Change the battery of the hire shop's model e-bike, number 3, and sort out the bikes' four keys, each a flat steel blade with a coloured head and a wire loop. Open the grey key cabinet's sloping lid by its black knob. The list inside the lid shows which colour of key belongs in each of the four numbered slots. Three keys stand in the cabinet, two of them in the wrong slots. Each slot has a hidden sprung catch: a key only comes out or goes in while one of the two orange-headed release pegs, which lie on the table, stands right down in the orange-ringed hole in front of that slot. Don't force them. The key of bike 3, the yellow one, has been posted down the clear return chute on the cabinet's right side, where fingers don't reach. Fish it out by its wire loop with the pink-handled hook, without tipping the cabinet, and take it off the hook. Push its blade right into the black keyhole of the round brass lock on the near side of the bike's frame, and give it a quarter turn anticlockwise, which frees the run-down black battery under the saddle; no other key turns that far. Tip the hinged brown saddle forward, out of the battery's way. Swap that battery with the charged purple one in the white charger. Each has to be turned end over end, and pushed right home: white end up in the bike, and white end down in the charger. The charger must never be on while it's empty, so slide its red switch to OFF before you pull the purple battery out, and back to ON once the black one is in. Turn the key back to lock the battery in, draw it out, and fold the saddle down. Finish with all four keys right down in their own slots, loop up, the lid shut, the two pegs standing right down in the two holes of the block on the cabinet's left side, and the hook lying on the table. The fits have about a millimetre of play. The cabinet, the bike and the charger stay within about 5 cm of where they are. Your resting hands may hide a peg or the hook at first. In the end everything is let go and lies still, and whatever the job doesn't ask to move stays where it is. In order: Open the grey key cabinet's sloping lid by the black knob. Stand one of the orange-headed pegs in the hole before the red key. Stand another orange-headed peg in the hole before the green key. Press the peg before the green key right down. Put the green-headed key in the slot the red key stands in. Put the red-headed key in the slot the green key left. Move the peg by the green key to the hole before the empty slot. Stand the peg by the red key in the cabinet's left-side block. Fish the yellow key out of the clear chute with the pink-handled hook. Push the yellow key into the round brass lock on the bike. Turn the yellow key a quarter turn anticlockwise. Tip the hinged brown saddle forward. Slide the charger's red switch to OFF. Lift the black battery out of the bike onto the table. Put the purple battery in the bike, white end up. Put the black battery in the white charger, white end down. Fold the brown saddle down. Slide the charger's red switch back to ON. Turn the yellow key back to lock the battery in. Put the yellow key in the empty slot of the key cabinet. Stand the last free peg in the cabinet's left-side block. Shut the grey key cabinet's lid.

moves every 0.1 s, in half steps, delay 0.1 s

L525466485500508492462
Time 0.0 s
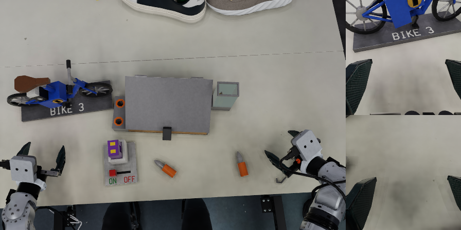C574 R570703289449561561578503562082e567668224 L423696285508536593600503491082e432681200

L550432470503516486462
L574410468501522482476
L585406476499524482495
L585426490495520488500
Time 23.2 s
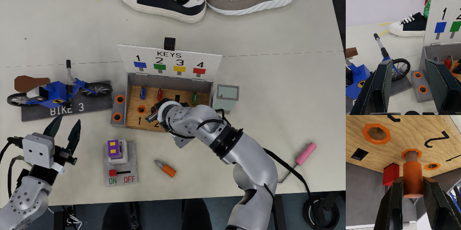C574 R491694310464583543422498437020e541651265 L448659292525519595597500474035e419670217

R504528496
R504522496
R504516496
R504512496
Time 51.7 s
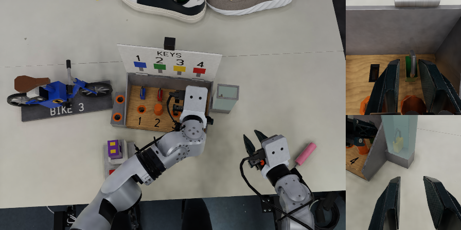C574 R548688291463541583591501540026e563673210 L516695318508559580599502489020e475664256

L508476508508502498479
L504478508508500498489
L506478506506500498489
L506480506506500498489
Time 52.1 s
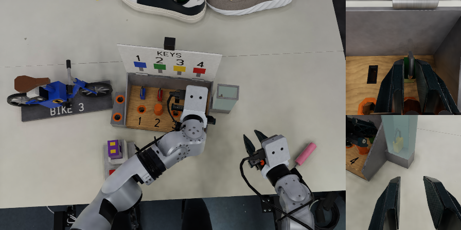C574 R548688291463541583591501540026e563673210 L516695319509559581599501489011e475663256

L504484506
L504486506
L504488506
L502490504
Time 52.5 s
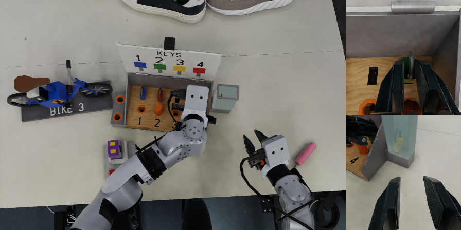C574 R548688291463541583591501540026e563673210 L517694319508558581599502489011e475663257

L500484504
L502478502
L502474500
L502474498
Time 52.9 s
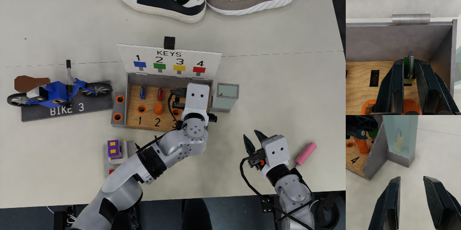C574 R548688291463541583591501540026e563673210 L517691319508556582599502490012e476662257

L502468498
L502462496
L503468490494504502490
L501470490492502502490
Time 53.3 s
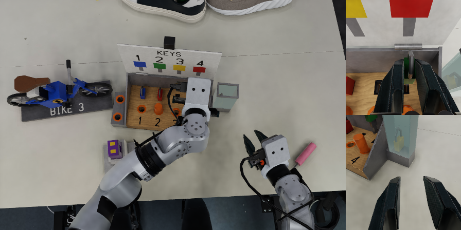C574 R548688291463541583591501540026e563673210 L517682321508553584599500490012e475659258

L501486490492502502490
L500504492492502502490
L477496485494510502490
L453480480496516502490
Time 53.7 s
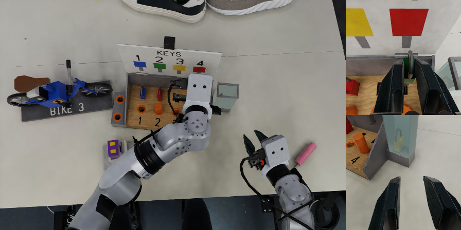C574 R548688291463541583591501540026e563673210 L517677320509554584599500490012e474658260

L441464473498522502490
L478476469498520500490
L469482474498520500490e462518498
L453484476496522500490
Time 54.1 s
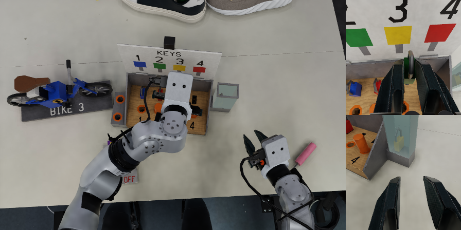C574 R548688291463541583591501540026e563673210 L507671318515552584598501483012e464660261

L433476479498526500490
L463484480498520500490
R478482499498502504495 L461500480496520500490
R454462496494506508495 L447508479496522500490
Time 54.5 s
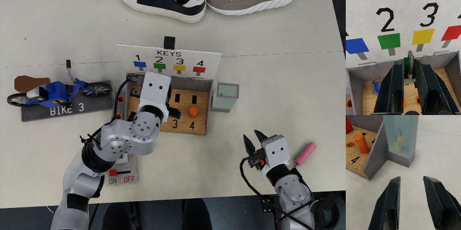C574 R548687291463541583592501540025e563673210 L498666316523550583596501473012e454661261

R436450493492506510500 L421510480496522500490
R454470490492504508500 L455508482496518500490
R452486500490506505500 L461514480494518500490
R443490515488510503500 L449522477494518500490
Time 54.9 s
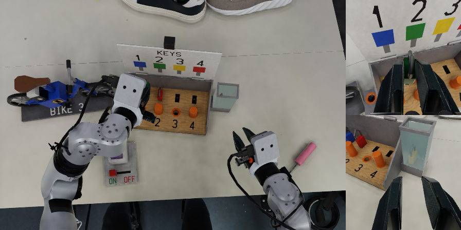C574 R539680291464542584593506537022e563675217 L487665314531549581593501464012e443662258

R423490520486508503500 L421528478494516502490
R446508505484502501500e491500552 L451520481494512502490
R447520509484504499500e500488536 L453520480494512502490
R443520527486512499500 L445526475492512502490
